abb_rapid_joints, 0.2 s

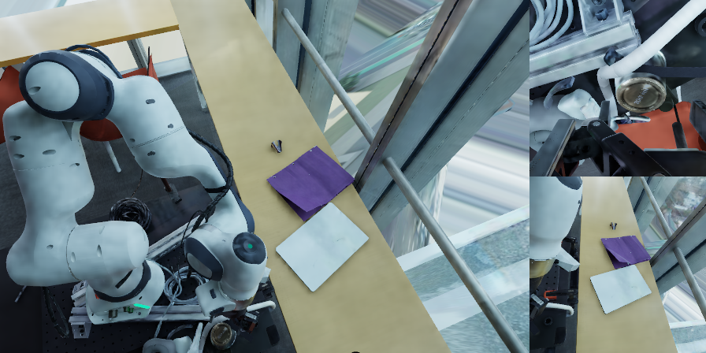R joints 80 42 -86 -167 44 143 77, 214 -191 215, -30 -24 -92, 76 -65 -8, 75. Camera 290 -291 1107, 17 48 -86, 94 -33 0
MoveAbsJ [79.8,41.9,-86.2,-166.6,44.1,143.4,76.7], vmax, fine, tool0;
g_MoveTo 74.6;

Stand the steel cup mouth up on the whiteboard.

MoveAbsJ [71.3,39.6,-76.9,-166.5,47.6,149.2,74.9], vmax, fine, tool0;
g_MoveTo 74.2;
